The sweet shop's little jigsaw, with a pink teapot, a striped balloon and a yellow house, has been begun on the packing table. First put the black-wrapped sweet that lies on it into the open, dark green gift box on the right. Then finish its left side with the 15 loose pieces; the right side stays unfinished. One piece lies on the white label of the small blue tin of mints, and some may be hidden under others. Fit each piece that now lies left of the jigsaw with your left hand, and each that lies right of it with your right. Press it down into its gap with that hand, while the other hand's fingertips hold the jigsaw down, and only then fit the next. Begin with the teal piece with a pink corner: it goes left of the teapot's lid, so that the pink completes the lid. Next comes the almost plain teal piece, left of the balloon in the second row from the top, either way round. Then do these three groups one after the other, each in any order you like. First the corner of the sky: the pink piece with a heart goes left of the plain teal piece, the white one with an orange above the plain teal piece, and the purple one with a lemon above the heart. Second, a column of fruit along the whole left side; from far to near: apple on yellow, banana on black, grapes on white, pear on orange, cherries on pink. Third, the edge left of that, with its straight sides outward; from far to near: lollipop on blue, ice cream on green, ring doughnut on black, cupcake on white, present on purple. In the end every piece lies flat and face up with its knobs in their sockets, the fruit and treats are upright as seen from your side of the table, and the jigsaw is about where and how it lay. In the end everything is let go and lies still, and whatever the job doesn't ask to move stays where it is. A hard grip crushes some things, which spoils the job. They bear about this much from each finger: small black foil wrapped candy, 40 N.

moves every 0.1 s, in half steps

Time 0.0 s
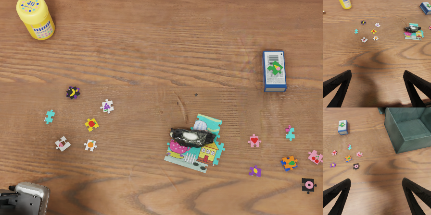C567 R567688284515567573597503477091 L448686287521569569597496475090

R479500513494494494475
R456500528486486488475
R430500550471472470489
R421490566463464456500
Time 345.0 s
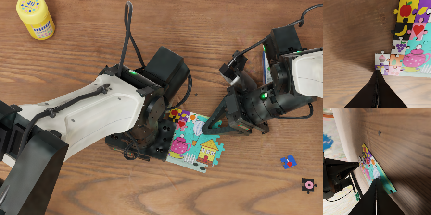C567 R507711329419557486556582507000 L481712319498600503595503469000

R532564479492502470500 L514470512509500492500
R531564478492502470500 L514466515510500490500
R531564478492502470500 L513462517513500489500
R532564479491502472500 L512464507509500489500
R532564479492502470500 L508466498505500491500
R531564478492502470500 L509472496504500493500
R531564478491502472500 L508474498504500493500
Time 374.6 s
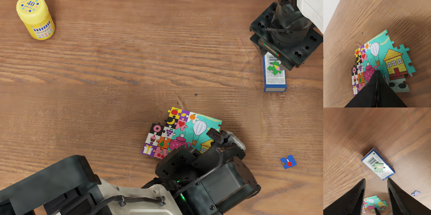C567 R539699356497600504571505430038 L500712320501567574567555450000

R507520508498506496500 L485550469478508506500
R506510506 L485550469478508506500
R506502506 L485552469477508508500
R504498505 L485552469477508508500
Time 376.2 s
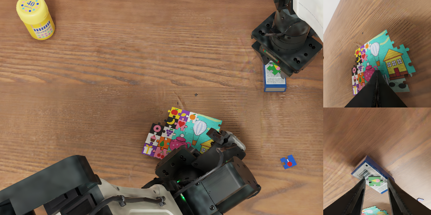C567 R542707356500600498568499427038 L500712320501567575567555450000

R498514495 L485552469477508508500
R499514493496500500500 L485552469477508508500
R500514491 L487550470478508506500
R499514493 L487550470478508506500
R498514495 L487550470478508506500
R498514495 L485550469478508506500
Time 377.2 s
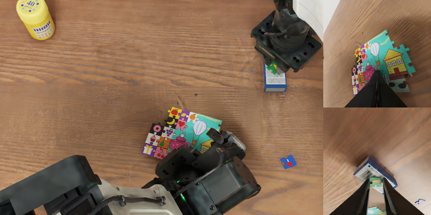C567 R541707357499600499568500427023 L500712320501567575567555450000

R500510491496500500494 L487550470478508506500
R500510491496500500494 L488550468478508506500
R500510491496500500504 L485552469477508508500
R499510493 L485550469478508506500
R499510493 L487550470478508506500
R499510493 L487550470478508506500
R499498497500500500500 L485552469477508508500
R498486503504500500500 L485550469477508508500
R499476506 L487550470478508506500
R499468506508500502500 L487550470478508506500
R499454511512500502500 L485550469478508506500
R497442514517500503500 L485550469478508506500
R483432509515490502500 L485552469477508508500
R470420504513478501500 L485552469477508508500
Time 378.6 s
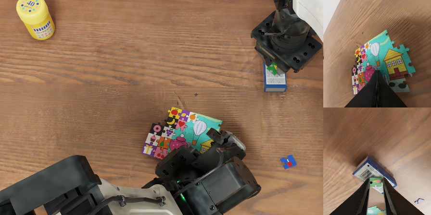C567 R542707356500600498569499427023 L500712320501567575567555450000

R442420497515446502500 L487550470478508506500
R411422495518416501500 L487550470478508506500
R389424490520394502500 L488550468478508506500
R387426484519386504500 L485552469477508508500
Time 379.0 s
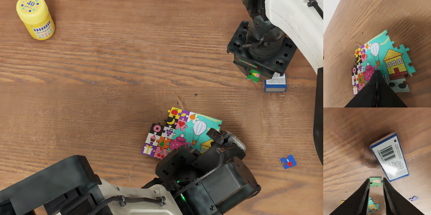C567 R529706352500600497590498457023 L500712320500567575567555450000

R393428481517384503500 L487550470478508506500
R399430480516382504500 L487550470478508506500
R396430480516382504500 L487550470478508506500
R393430483516380504500 L485550469477508508500
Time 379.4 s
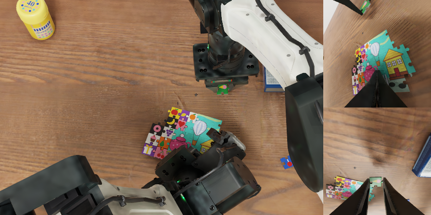C567 R514704346501600496599499512023 L500712320500567575567555450000

R390434484517380507500 L486552467477508508500
R391444482515380506500 L488550468478508506500
R396466476511380504500 L487550470478508506500
R399486475507380504500 L487550470478508506500
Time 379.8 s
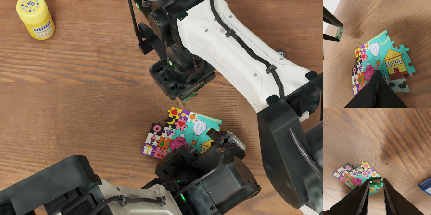C567 R498700342500600500577500564023 L500712320500567575567555450000

R419510477505390503500 L487550470478508506500
R437522481505400503500 L485550469478508506500
R460520489506426506500 L486552467477508508500
R476520489504448505500 L485552469477508508500
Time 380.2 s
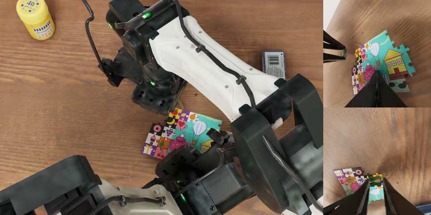C567 R490707339500600500543500590023 L500712320500567575567555450000

R488518484500468500500 L487550470478508506500
R490510485498480499500 L487550470478508506500
R489504487499486502500 L488550468478508506500
R489502487499488502500 L485550469478508506500
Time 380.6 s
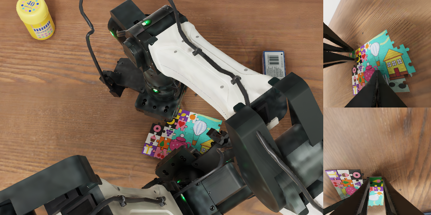C567 R491711338501600499536501593023 L500712320500566575567555451000

R488500489499490502500 L487550470478508506500
R486500488499492502500 L485552469475508507500
R486498488499492502500 L485552469477508508500
R485496489501492503500 L488550468478508506500
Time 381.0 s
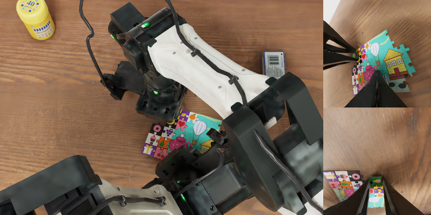C567 R491712338502600498535501594023 L500712320500566575567555451000

R487496490501492503500 L487550470476508505500
R487496490501492503500 L487550470476508505500
R487496490501492503500 L488550468476508505500
R485496489501492503500 L488550468478508506500
R486496488501492503500 L487550470476508505500
R485496489501492503500 L487550470476508505500
R489496491498494503500 L488550468476508505500
R487496490498494503500 L488550468476508505500
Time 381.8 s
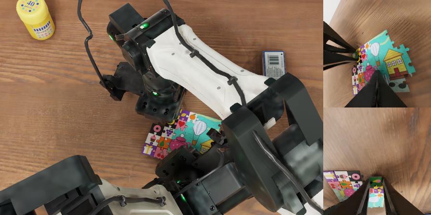C567 R491712338503600498535500594023 L500712320500566575567555451000

R487496490500494504500 L487550470476508505500
R493492496501498503500 L488550468476508505500
R499488502502502501500 L488550468478508506500
R498484503 L487550470478508506500
R495478504502502504500 L487550470476508505500
R494480506 L485550469476508505500
R494482506 L488550468476508505500
R497486505 L487550470476508505500
R498486503 L487550470476508505500
R498486503 L488550468476508505500
R498488503 L488550468476508505500
R498486503 L487550470476508505500
R498486503 L487550470476508505500
R498486503 L488550468476508505500
R498488503 L488550468476508505500
R498488503 L487550470476508505500
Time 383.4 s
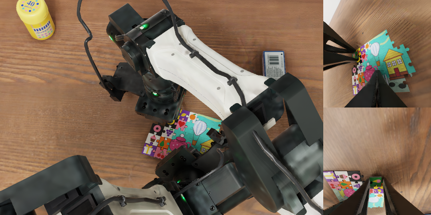C567 R491712338503600499534500594023 L500712320500566575567555451000

R499488502 L488550468476508505500
R499488502 L487550470476508505500
R499488502 L488550468476508505500
R499488502 L488550468476508505500
